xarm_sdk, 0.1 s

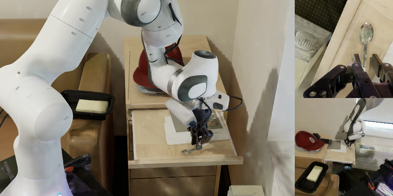R 562 -11 -18, -3 0 -100, 22 98 -1, 26. Camera -362 -839 994, 54 63 -56, 76 -65 0
arm.set_servo_cartesian([562.3, -11.1, -17.9, -179.4, -1.6, 167.3])
arm.set_gripper_position(246)

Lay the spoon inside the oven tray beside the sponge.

arm.set_servo_cartesian([567.6, -10.1, -25.8, -179.8, 0.2, 167.3])
arm.set_gripper_position(248)
